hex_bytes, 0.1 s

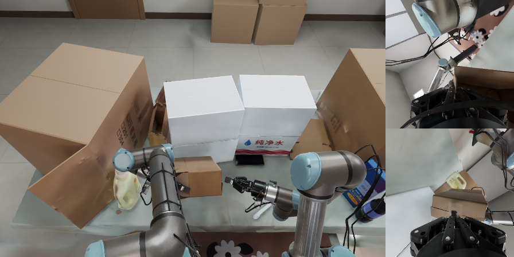R 165 1019 480, -94 6 34, -30 -63 -72, 0. L -21 949 403, 90 30 -33, -3 77 64, 3. Camera 1239, 0 80 61, 100 0 0

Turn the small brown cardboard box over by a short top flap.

7E98557DC8D980C845FFA800800800800800800FFF
